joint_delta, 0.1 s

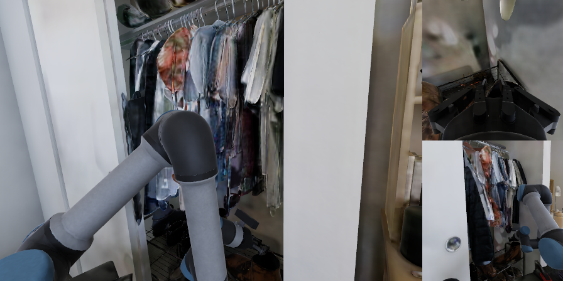R joints -213 -37 123 -228 -81 -4, 614 -191 -36, 74 -29 -61, -40 -92 -5, 32. Camera -26 -464 496, 79 59 -18, 59 -81 -6

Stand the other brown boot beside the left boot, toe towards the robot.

R552514482488375600501
